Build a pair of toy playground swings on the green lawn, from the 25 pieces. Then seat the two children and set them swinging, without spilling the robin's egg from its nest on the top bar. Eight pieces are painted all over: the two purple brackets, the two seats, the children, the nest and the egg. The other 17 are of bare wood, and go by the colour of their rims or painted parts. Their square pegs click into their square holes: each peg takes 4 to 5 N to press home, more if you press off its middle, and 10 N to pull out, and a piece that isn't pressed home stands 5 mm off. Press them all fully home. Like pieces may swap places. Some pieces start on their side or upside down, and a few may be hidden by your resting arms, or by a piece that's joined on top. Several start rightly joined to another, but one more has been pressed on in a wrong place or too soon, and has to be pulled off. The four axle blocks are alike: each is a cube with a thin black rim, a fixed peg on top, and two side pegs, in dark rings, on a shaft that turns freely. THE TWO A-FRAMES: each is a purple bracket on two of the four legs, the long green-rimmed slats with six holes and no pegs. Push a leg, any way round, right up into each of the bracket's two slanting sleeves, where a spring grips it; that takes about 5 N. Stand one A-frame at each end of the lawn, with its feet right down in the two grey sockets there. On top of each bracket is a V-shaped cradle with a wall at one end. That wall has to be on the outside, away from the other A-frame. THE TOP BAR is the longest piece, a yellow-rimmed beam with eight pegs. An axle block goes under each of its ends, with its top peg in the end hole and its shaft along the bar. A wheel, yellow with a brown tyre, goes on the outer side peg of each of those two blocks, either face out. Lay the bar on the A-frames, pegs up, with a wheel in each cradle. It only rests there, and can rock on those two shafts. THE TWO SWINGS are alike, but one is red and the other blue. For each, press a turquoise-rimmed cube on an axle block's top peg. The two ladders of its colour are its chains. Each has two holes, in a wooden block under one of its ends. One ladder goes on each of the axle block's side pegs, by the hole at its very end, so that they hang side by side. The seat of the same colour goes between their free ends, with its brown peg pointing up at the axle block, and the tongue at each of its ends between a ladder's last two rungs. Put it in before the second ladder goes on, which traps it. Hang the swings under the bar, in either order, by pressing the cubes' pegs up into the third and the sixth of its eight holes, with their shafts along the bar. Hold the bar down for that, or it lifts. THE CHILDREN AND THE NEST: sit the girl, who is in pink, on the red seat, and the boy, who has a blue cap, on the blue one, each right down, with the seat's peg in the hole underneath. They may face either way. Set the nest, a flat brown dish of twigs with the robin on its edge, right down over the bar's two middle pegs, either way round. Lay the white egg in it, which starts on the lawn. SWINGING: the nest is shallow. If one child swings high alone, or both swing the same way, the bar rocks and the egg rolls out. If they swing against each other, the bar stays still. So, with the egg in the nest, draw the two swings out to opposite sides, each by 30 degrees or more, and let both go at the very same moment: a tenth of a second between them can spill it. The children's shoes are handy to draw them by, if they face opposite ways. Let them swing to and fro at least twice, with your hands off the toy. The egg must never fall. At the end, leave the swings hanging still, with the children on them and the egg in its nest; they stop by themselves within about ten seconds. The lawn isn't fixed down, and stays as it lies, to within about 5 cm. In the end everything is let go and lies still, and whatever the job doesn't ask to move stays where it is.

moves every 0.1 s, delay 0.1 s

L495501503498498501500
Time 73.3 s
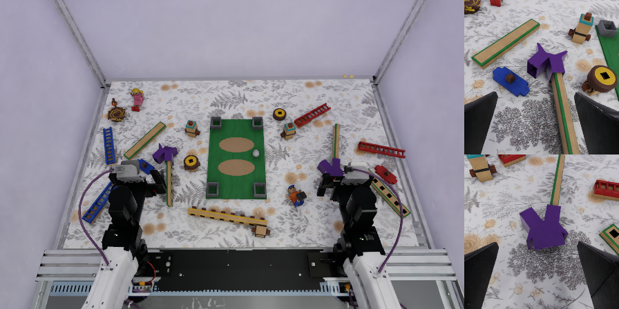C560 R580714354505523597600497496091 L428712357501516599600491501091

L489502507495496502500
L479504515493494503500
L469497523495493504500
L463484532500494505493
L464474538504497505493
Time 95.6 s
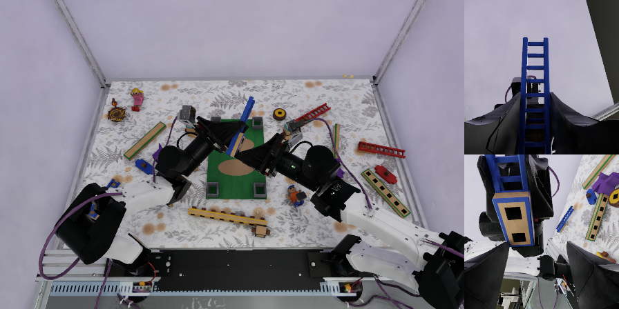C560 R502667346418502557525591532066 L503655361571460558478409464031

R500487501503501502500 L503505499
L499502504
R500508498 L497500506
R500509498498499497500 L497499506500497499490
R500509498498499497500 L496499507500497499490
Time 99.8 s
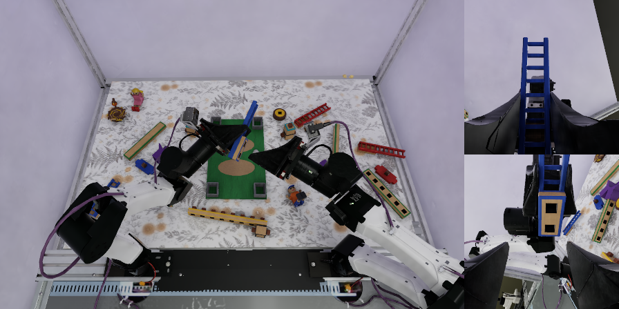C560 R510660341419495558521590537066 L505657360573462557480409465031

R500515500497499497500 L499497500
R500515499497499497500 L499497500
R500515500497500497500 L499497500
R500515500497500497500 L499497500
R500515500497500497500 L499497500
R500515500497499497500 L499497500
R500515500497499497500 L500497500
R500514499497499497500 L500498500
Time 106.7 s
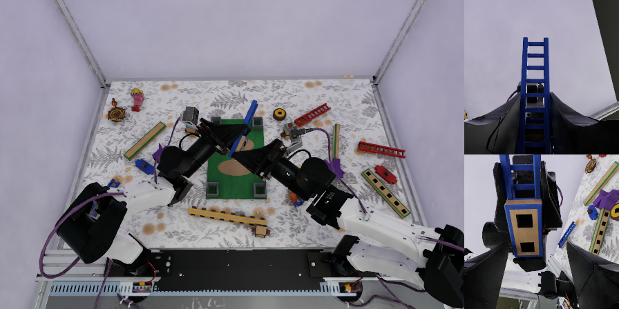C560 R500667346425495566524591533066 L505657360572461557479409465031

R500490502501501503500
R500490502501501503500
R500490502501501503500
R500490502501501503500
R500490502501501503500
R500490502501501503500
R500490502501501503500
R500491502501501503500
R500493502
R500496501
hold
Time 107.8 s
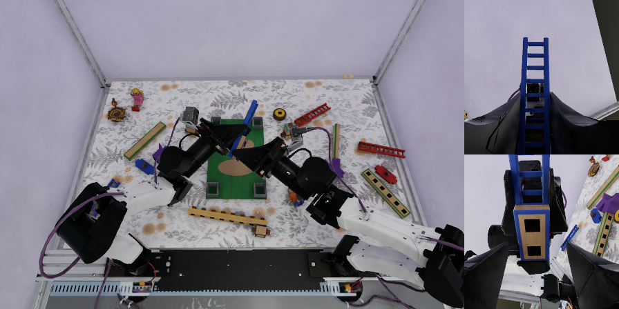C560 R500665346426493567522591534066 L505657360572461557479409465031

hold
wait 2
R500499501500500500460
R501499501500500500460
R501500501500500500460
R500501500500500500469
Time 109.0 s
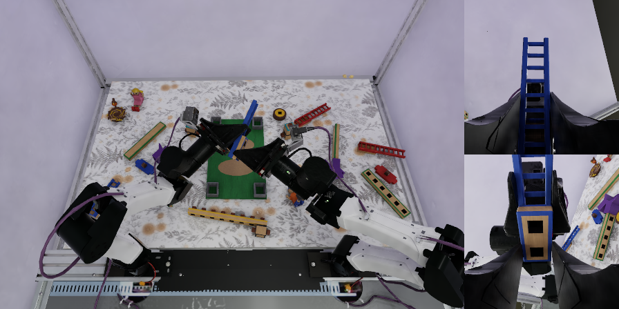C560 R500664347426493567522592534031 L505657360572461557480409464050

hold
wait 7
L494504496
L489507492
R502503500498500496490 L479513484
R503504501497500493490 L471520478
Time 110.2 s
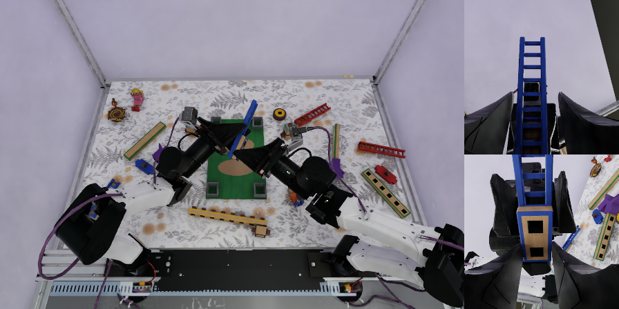C560 R500664346426492567521592534031 L503656359572460557479409463052

R509510505493500487490 L468524475
R515514508491500481490 L468523473
R520524511489500476490 L470523472499503501500
R521536511488498472490 L471523471498503501500
R519548511486497469490 L476521476497502506500
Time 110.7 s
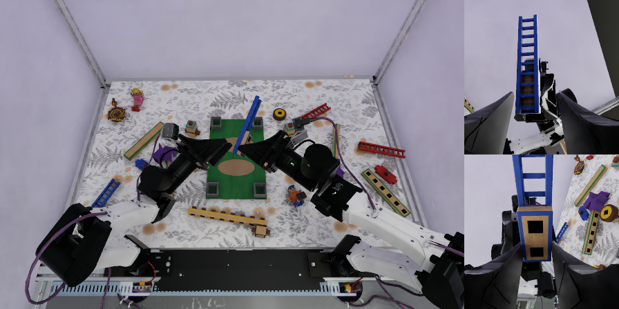C560 R505665351427509568536590526031 L489663351570460560481409462052

R517554511484496468490 L481520481496501510500
R513557511484496468490 L484522488494500515500
R512556510484496468490 L487533494491499519500
R508554509485496469490 L488546501487498523500
R506552509486496470490 L488551505485497525500
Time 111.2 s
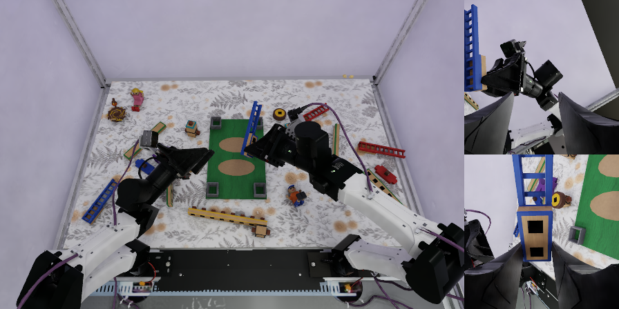C560 R509682358435544562563576512031 L479659343570461560489411456052

R503551509486496470490 L485552507485497526500
R502551510487497470490 L483548506486497526500
R499549511487498469490 L480541505487498526500
R497549510488499469490 L478538504488498527500
R493548507488498469490 L475539504487498527500
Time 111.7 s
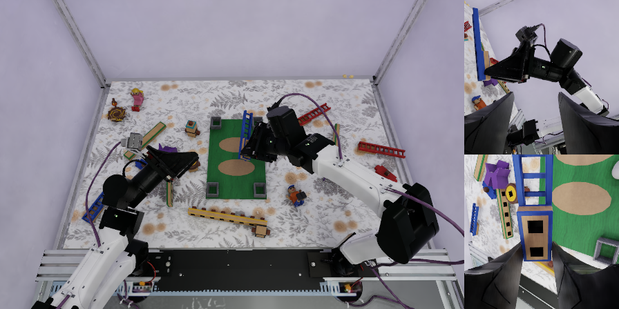C560 R505698365450571550583556504031 L469667346569484570517409463052

R493548505488498469490 L473540502487498528500
R500535501491499475490 L483536499488501521500
R500534499491499475490 L482535498489501521500
R499534498490499474490 L479535498489501521500
R498527499492499478490 L480529499490500518500
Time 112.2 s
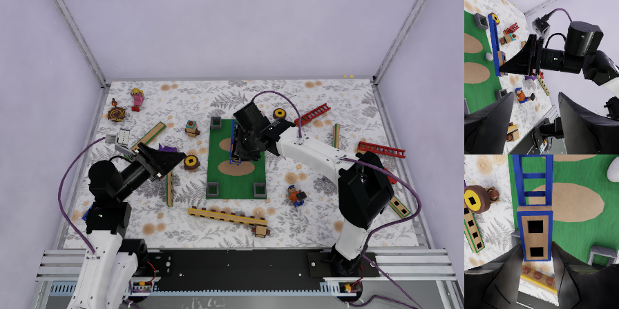C560 R498711370469586540594534500031 L459674349564508576544415472052

R497535496490499475490 L475528502490499519500
R501539492488499473490 L474531501490500521500
R503527493491500477490 L480526499491501517500
R507529490491500478490 L476526500491500518500
R516529485491500477490 L475527499491500520500
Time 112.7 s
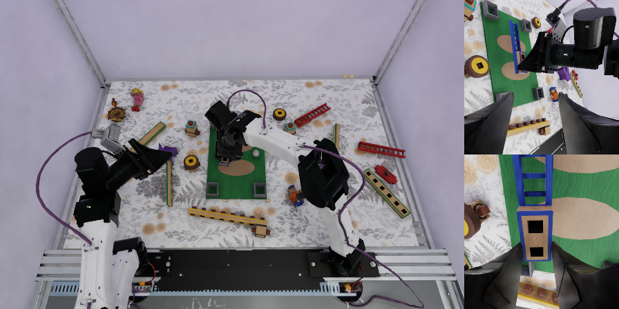C560 R491723372486594531599515501031 L449679352554527580564426481052

R515524490494501482490 L467527503491497523500
R515525490495501485490 L462528505491495525500
R518522487496501488490 L462530504491495526500
R517517489497501490490 L461529504491494527500
R516515489497501490490 L462527504491494528500
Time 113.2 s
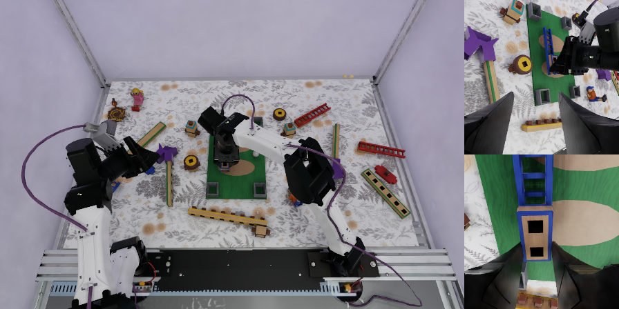C560 R491729372493596528600507500031 L436686355537545581584447491052

R515513489497501491490 L464524504492494527500
R514511490498501491490 L473519502493495520500
R514510490498500492490 L477517501493496518500
R514510490498500492490 L480515500494496516500
R514510490498500492490 L482513501494496516500
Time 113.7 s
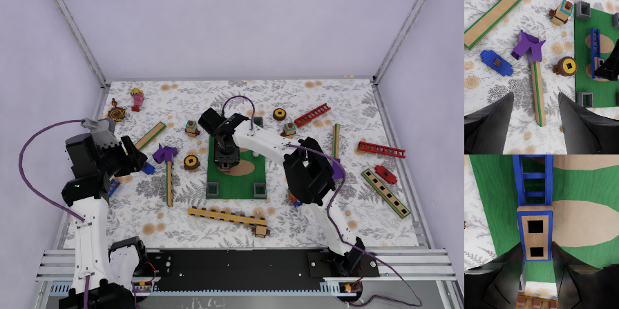C560 R491730372494596528600506500031 L425691358517556581596471501052

R514509490498500492490 L486511500495497512500
R513508490498500492490 L488510500495497512500
R514508490498500492490 L489509500495497511500
R514508490498500492490 L490508500495497511500
R514508490498500492490 L490508501496497511500
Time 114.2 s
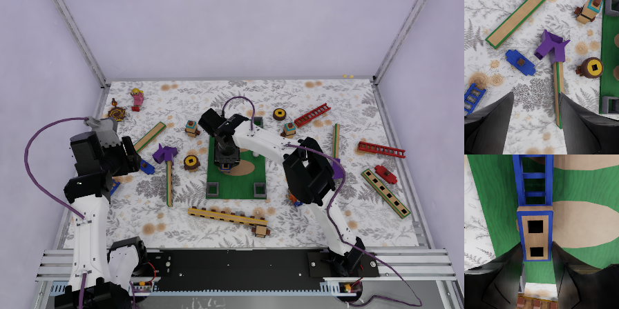C560 R491730372494596528600506500031 L420693358504561579599485506052

R514508490498500492490 L490507501496497510500
R514507490498500492490 L492506501496497511500
R514507490498500491490 L493506501496496513500
R512506491498500492490 L495504501497497510500
R512505491498500493490 L496503501498498507500
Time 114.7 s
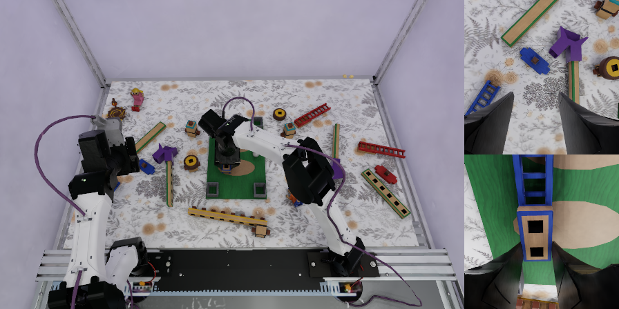C560 R492731371495596528600505500031 L419696359495564577600498508052

R511505491497500493490 L495502500498498503500
R512505491497500493490 L497502501
R511505491497500493490 L499502501
R511505492497500493490 L500502501
R511505492497500494490
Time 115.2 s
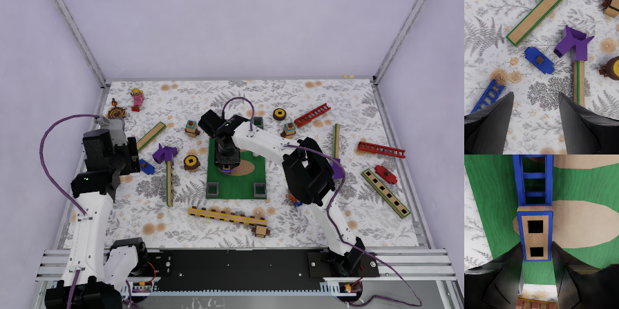C560 R492731371496596528600505500031 L418696358492564576599501510052

R511504492497500494490
R511504492498500494490
R510504492498500494490
R510504492498500494490
R510504492498500494490
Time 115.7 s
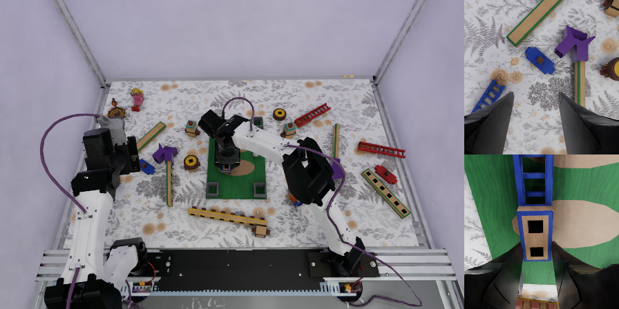C560 R492731371496596528600504500032 L417696359491564576599501510052

R511504492498500494490
R511504492498500494490
R510504492497500494490
R509504492497500495490
R509504493498500495490
R508504494498500495490
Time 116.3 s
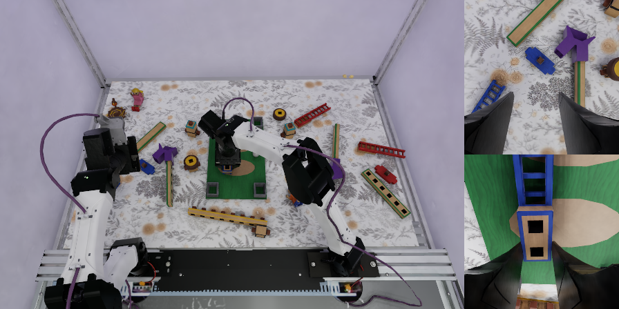C560 R493731371497596527600503500032 L417696359491565576599501510052

R508504494498500495490
R508504494498500495490
R508503494498500495490
R507503494498500495490
R506503494498500496490
R505503496499500497490
R504502497
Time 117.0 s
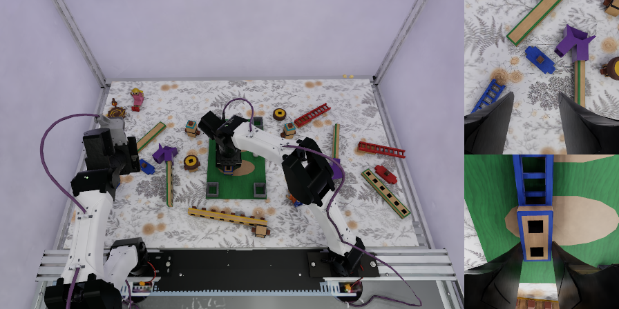C560 R493731370499596527600501500032 L417696359491565576599501510052

R504502497
R504502497
R504502497
R504502497
R504502497
R504502497
R503502497
R503502498
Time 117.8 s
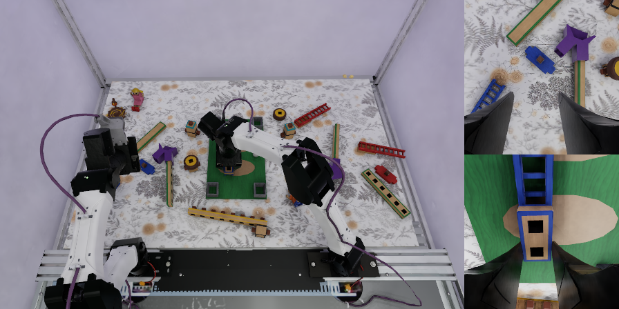C560 R494731370500596527600500500032 L417696359491565576599501510052

R502501499
R501501499
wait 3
R502501500499501500523
R503501502499501500523
R503501502499501500522
R502500502
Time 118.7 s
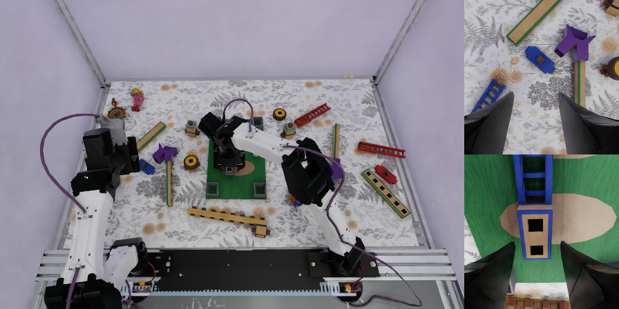C560 R494732369501596526600499500054 L417696359491565576599501510052

R502500502
R502500502
R500493500
R499486497
R498473498501500501500
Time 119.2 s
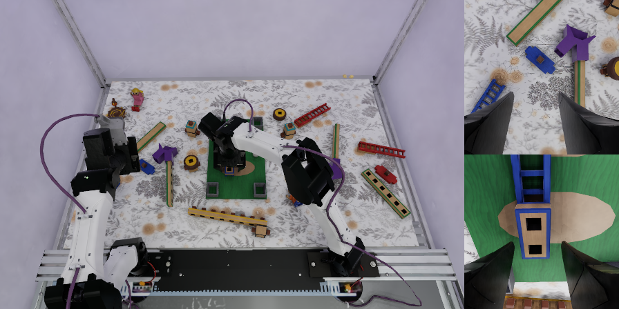C560 R495732368502597525600498500054 L417696359491565576599501510052

R495459499502500503500
R498449511506493504500
R504444522508487503500
R514448527509480499500
R519451529509476497500
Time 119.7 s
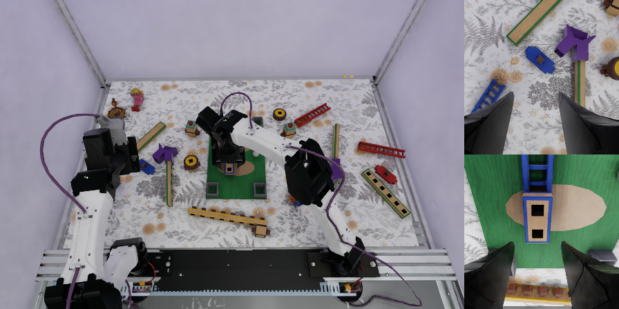C560 R494722370500596527600498508054 L417696359491565576599501510052

R527460529507474493500
R530465528506473491500
R529468527505471490500
R529474526504471489500
R530480525503471488500
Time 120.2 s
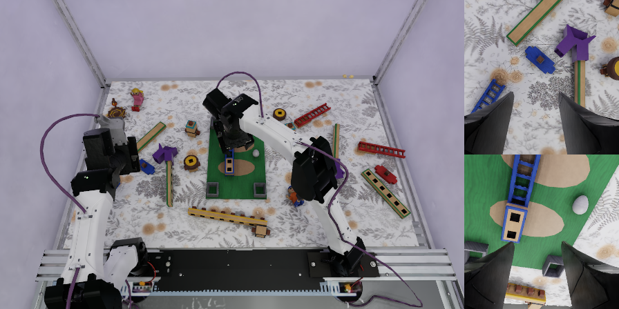C560 R503712380500595532592488536054 L417696359491565576599501510052

R531486525502471487500
R531490524500471486505
R531492525499471486505
R530492525499471487505
R531493524498472487500
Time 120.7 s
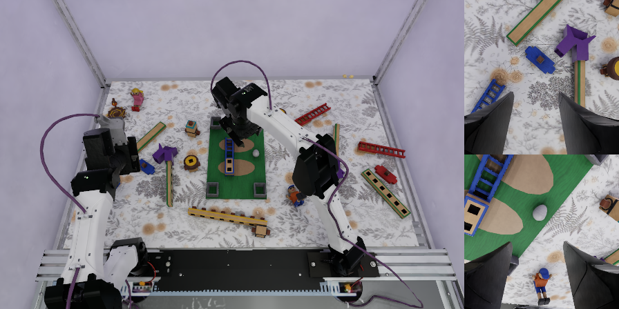C560 R513709387504595532574475563058 L417696359491565576599501510052

R531493523498472487500
R529493524498472487500
R529495523497471487500
R528495523496471487500
R529496522495472487500
